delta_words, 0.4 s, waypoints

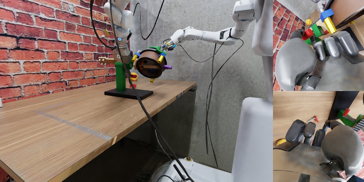R 117 32 1179, -23 82 -52, 59 -31 -75, 0, tips -52 -162 219, -56 -166 222, -30 -140 134, -6 -137 139, 10 -146 127. L -72 -25 923, 30 -13 94, 5 99 12, 22, tips -58 155 217, -57 187 218, -28 153 120, -7 157 116, 12 161 110. Camera 242, 0 22 98, 100 0 0

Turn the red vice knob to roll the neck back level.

R right 0 tipaway 0t499501501i500500500m500500500 L left 10 down 23 near 17 tipaway 2 ccw 3 tipright 2 close 22i500500500m500500500r500500500
